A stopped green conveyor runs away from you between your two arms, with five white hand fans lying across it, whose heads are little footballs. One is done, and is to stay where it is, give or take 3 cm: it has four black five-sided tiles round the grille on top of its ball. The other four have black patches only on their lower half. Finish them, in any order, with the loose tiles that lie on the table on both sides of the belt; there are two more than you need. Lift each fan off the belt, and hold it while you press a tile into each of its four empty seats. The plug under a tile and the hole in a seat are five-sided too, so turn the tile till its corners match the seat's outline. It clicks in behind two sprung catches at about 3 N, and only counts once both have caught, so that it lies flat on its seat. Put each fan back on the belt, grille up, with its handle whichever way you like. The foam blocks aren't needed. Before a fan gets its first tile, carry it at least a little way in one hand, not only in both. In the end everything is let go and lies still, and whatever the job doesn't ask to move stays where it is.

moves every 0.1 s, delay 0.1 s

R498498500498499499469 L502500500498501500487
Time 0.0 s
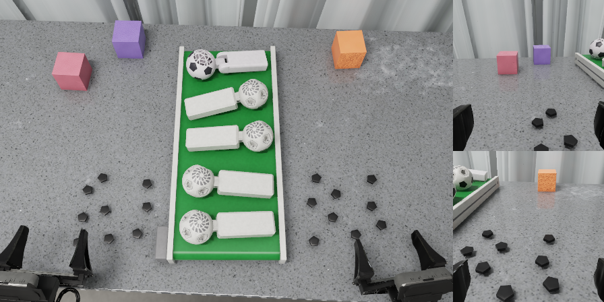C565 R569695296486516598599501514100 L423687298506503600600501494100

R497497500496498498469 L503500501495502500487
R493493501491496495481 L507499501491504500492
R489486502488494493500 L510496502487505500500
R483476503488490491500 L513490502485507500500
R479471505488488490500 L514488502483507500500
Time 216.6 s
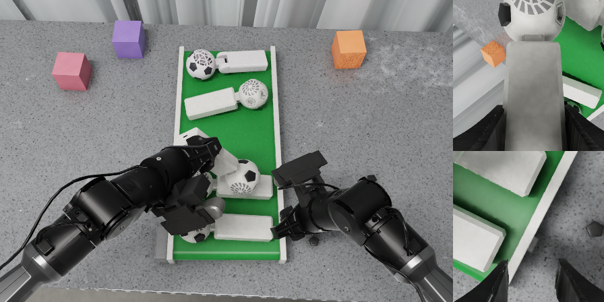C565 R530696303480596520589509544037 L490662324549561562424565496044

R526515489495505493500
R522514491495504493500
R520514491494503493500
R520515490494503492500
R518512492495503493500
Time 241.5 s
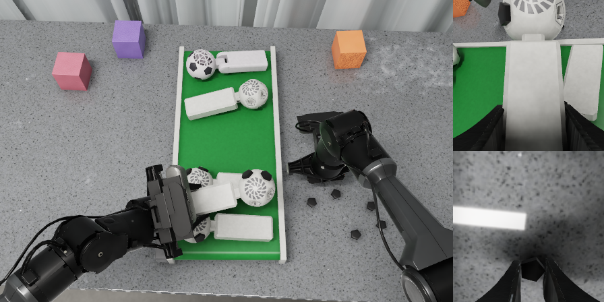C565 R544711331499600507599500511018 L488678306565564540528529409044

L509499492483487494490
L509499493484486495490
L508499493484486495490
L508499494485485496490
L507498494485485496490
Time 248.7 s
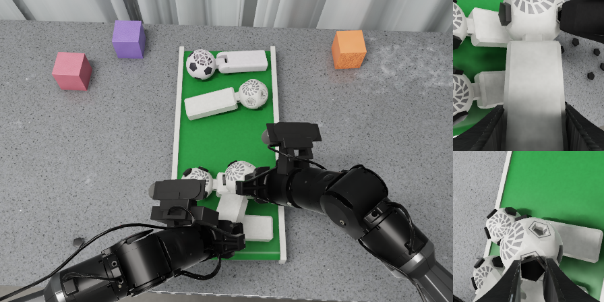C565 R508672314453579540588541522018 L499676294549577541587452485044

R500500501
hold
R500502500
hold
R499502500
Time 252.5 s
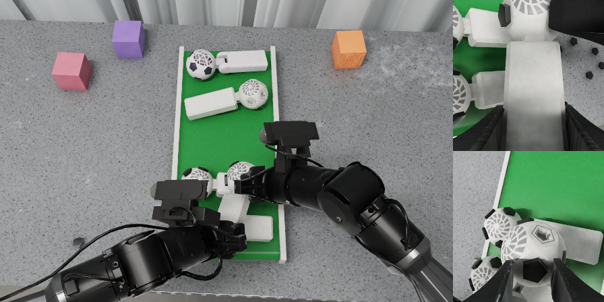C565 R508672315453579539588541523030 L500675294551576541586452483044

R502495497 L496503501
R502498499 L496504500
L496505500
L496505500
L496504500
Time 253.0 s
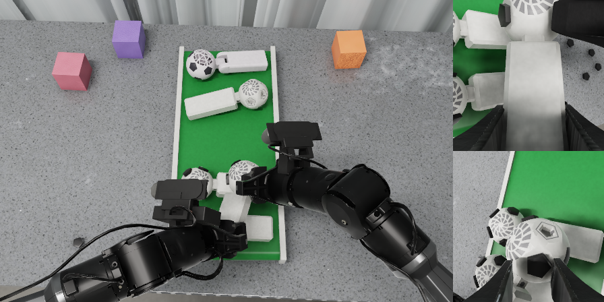C565 R508671314453579539588541523030 L500675294551575541586451483044

L497504499
L498503499
L499502500
L499502500
hold
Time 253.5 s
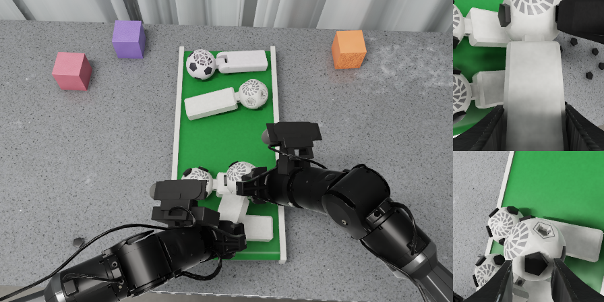C565 R509671314453579539588541523030 L499675294550576541586452484044

hold
R501501499500501500477
R502502498499502500477
R501502498499501500489
R499502499
R498504500
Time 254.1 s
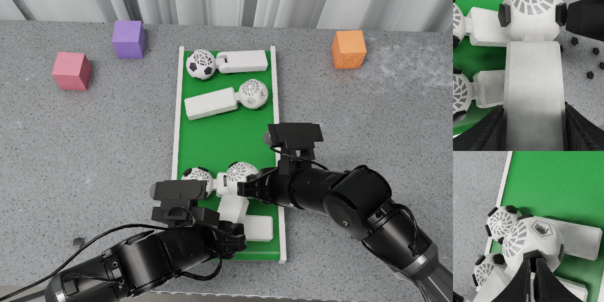C565 R509671314453579539588541523003 L499676294550577541587452484044

R496507501498500499500
R495507501
R494508503
R492510503498500498500
R493509503
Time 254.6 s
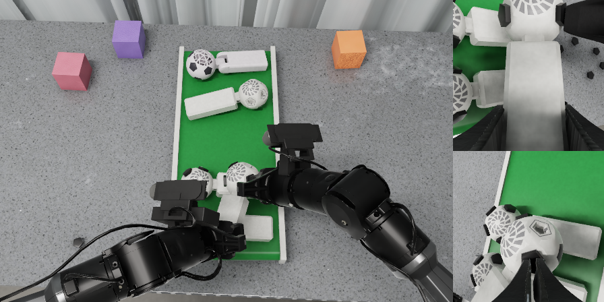C565 R509673314454580538589541522003 L499676294549577541587452485044

R494507503
R496505503 L502498500
R496504503 L502498500
R496504503 L502498500
R496504503 L502498500
R497504502 L502498500
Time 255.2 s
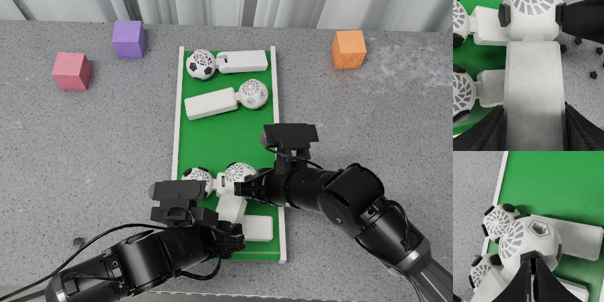C565 R508674314454580538589540522003 L498676294548577541587453485044

R498503502 L502498500
R499503501 L503497500
R499502501 L503497500
R499502501 L503497500
L503497500
L503497500
L503497500
L503497500
R503493498501500502500 L502497500
R507486495503501503500 L502497500
R512475491506501505500 L502497500
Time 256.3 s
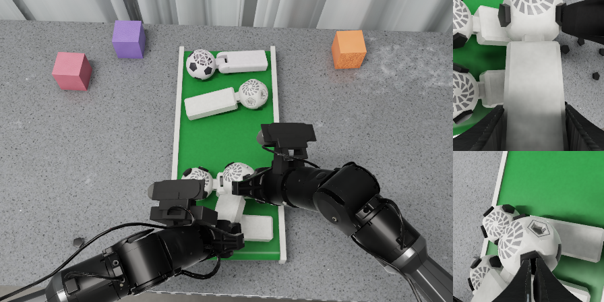C565 R508674314454581538589540521003 L498677295548578541587454486044

R517465487508501507500 L502498500
R521470489508501505535
R523477493507500502535 L494506499497498502490
R525495499506497495521 L493508499497497503490
R527508504504495489500 L493508499497498503490
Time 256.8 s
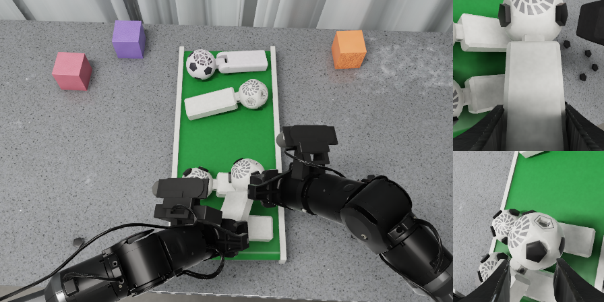C565 R514666313452575545588542525036 L501674295552575542585451482044

R531520505502493484500 L493507500497498502490
R534525506501492482500 L495506500498498502490
R528522505500493485500 L496503500
R529524505498492484500 L498501501
R531527506497491483500
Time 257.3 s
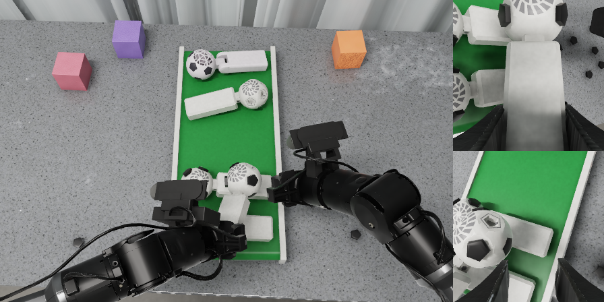C565 R524675316463582542591524534036 L499676294550577540586452485044

R528524504497492485500
R530526503496491484500
R532528503495491483500
R529524502494492485500
R531526501492491485500
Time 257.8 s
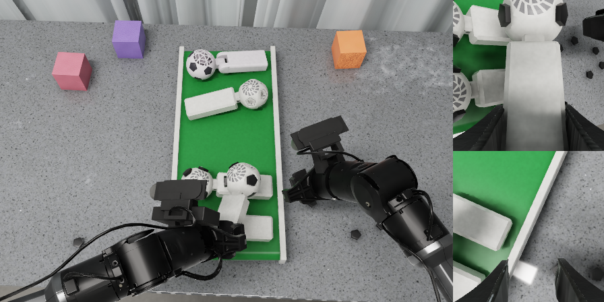C565 R534685320476590536590507544036 L499676294550577540586452485044

R533528501491489485500
R530524499492490487500
R531525498490490487500
R534527497488489487500
R531523495489490488500
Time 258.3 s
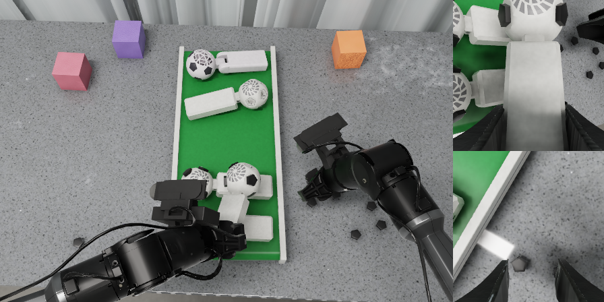C565 R544696324487596525584497554036 L499676294550577540586452485044

R527522493489491490500
R523519491489492492500
R522518489488493493500
R517512488490495495500
R512509487491497496500
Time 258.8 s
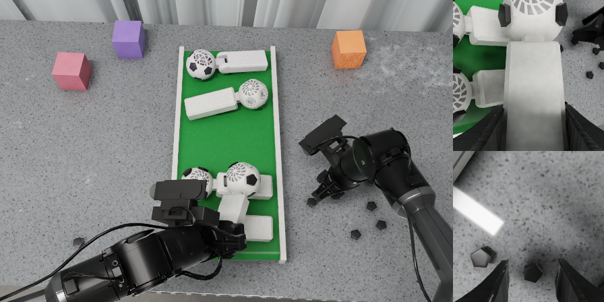C565 R550705326494599515578495563036 L499676294550577541586452485044

R509508486491499496500
R508509486491499497500
R508505486492499497500
R507501486494499498500
R507498485495499498500
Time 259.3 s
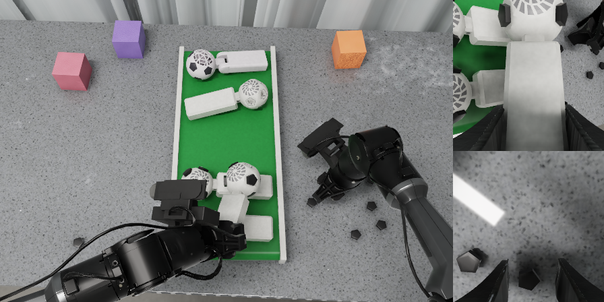C565 R551709326495599511577496564036 L499676294550577541586452485044

R507497486495499498500
R507497486495499498500
R507500485494499498500
R506503487493500498500
R505503490495500499500
R504505492495500499500
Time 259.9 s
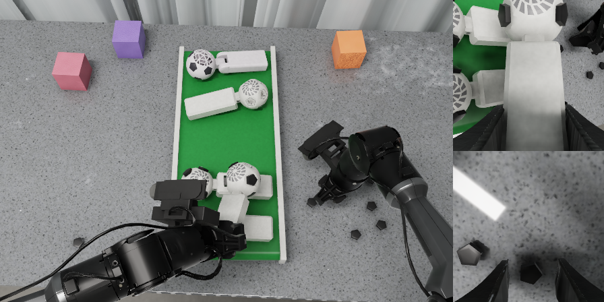C565 R552709324497600508577497564036 L499676294550577541586452485044

R504508492494500498500
R503507492494500498500
R503504492495500499500
R503501492496500499500
R503500493497500499500
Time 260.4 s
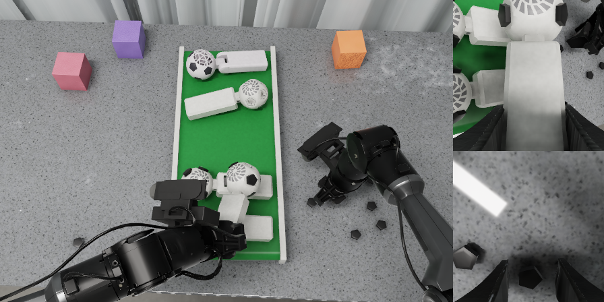C565 R552711324497600506577498564036 L499676294550577541586452485044

R503500492497500499500
R502500492497500499500
R502500493
R502500495
R501500497
hold
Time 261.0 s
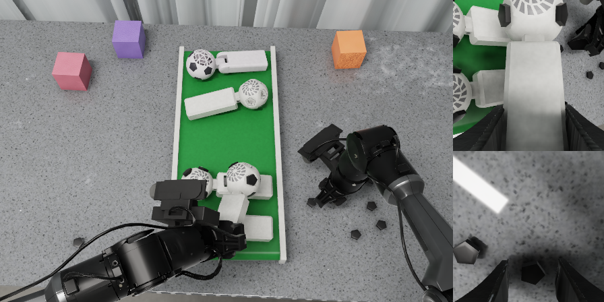C565 R553711323498600503577499564036 L499676294550577541586452485044

hold
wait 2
R500499500500500500477
R500499500500500500477
R500499500500500500488
hold
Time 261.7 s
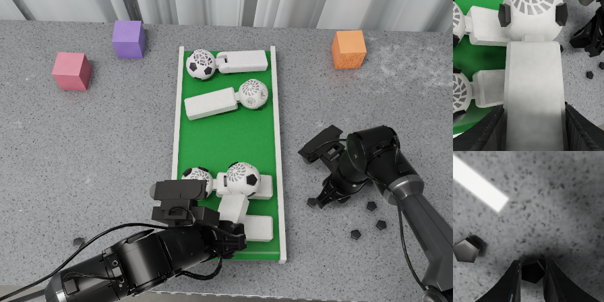C565 R553711322498600503577499564018 L499676294550577541586452485044

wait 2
R500499501501500500506 L497501500501502501490
L495502501501504502490
L490503503502509504490
L486504503502513505490
R499495500501500501500 L484503501502517505490
R499491500503500501500 L484503500503520505490
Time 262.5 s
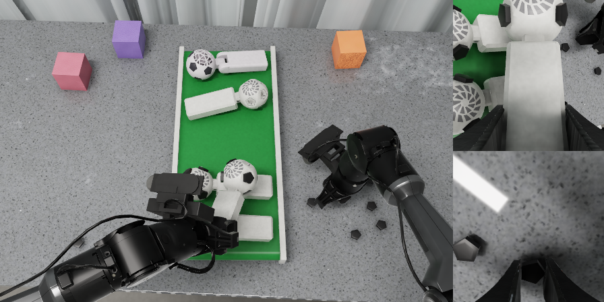C565 R553711322498600503577499564018 L495677297550578537587457474044

R498486501504501502500 L486502499504521503490
R496484501505501503500 L488501499504522502490
R492481501506502505500 L490500498505522500490
R488478502507503507500 L492499497505522498490
R482477502507504509500 L495500497506522497490
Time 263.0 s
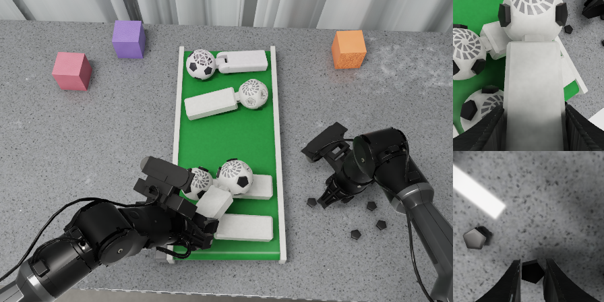C565 R552705322496599510577497564018 L488677299555578529577465447044

R476477503507505511500 L497501497506521496490
R472476503507506513500 L498502497507521494490
R469475503506506514500 L499502497507520493490
R468473503506506515500 L501502498508519491490
R467472503507506516500 L502501498508518490490
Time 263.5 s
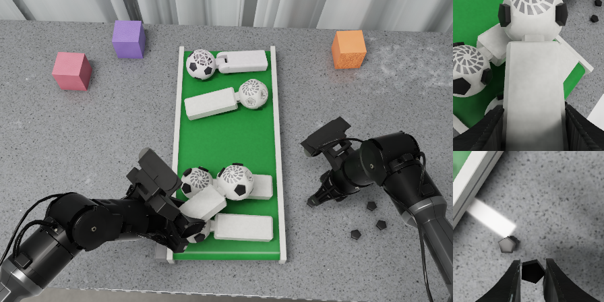C565 R545696321484597517582504558018 L484679301563574522559473424044

R467471501506506517500 L503500500509516488490
R466470502506506517500 L504497501510515487490
R466468502506506518500 L505494501510513487490
R466467502506506518500 L505492501509511486490
R466466501506506518500 L506491499506508487490
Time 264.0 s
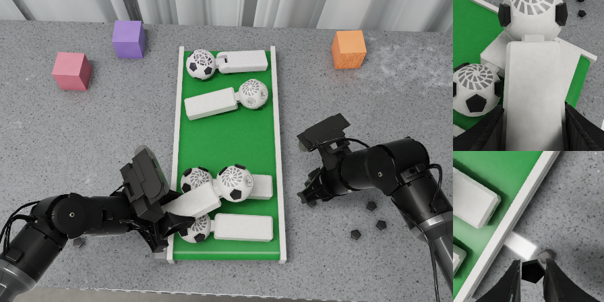C565 R535686318469592523584516552018 L481681304573565522541485410044

R466465501506506519500 L508491497503506488490
R467463500505505519500 L510491494499504489490
R467462499505505520500 L511491492497503490490
R468460498505504520500 L511491491495503491490
R468460497504504520500 L511492491494502491490
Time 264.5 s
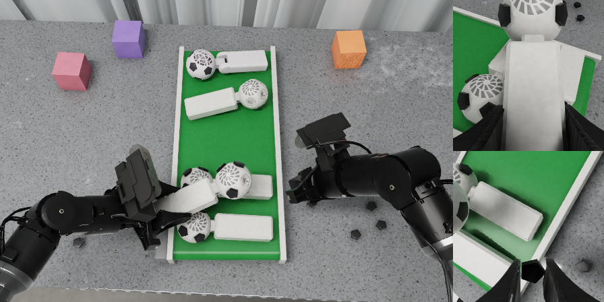C565 R526675314454584528582529549018 L480680306576561524536491407044

R470461498504504519500 L511492491494502491490
R472463498503504519500 L512492491494502491490
R473466499503504518500 L511493492494502492490
R475469500503503516500 L508494494495501494490
R479474504503502513500 L506496496497500495490
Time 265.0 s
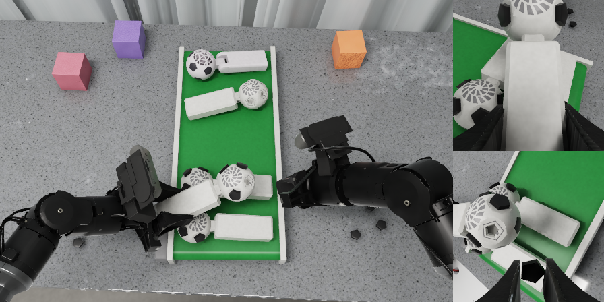C565 R520666310442576530578541547018 L482679304579558521534486407044

R479479506502502512500 L504498499498500497490
R478483507501501511500 L502499500
R480485508501501510500
R480488510501501509500
R480491511500501508500
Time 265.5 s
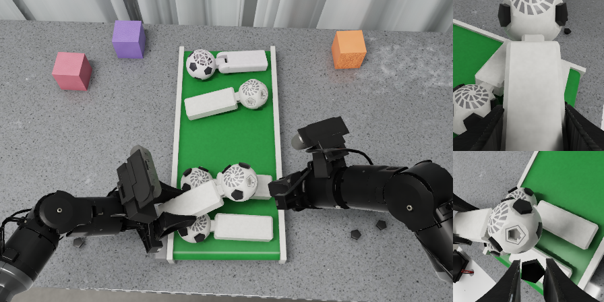C565 R517663308439574529576545547018 L483678304580556520534484407044

R480493512500501508500
R481495513499501507500
R481496514499501507500
R481496513499501507500
R482495512500502507500
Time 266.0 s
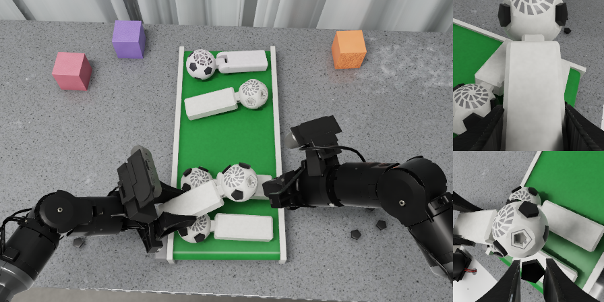C565 R514665309438574526575546547018 L483678304580556520534484407044

R484492511501502507500
R485491512501502507500
R487491512501502507500
R487492512501502507500
R487492511501502507500
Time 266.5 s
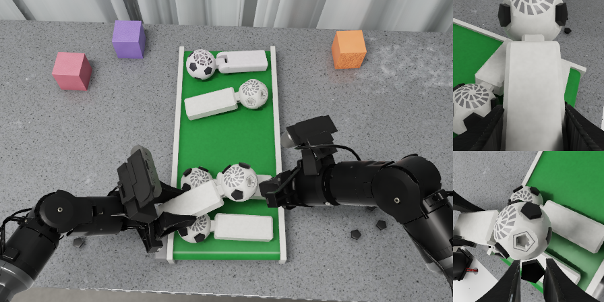C565 R513665309438574525575547547018 L483678304580556520534484407044

R489493509501502505500
R493494506501501504500
R496496503
R498498501
hold
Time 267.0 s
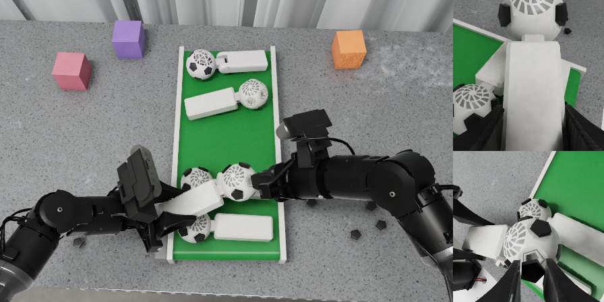C565 R510663311434570527573551546018 L483678304580556520534484407044

hold
hold
R501502500502498498500
R500503500504496497500
R500504500503496497500
R499505501502497498500
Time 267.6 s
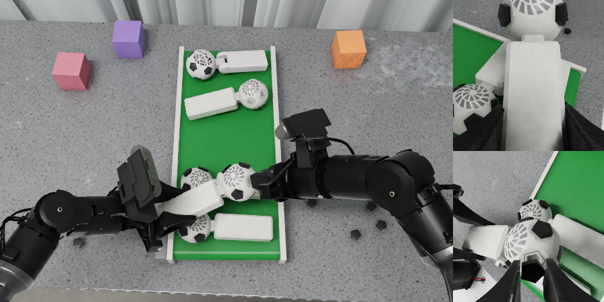C565 R510663311434570527572549549018 L483678304580556520534484407044

R499506501
R498505501499499498500
R499505500
R499505500
R501504499
